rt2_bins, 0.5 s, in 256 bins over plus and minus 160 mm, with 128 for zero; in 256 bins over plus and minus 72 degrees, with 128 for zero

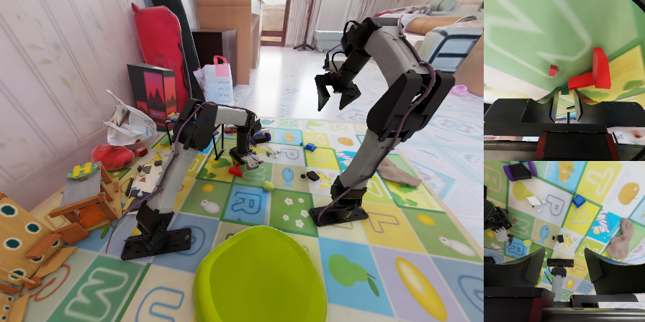R 278 -347 294, 45 3 -89, 1 -100 -3, 87. L 342 1 13, -2 2 -100, -39 92 3, 33. Camera -300 100 550, 76 -14 -63, -17 -98 0

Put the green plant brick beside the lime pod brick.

0 128 128 128 128 128 128 1 128 128 128 128 128 128 191
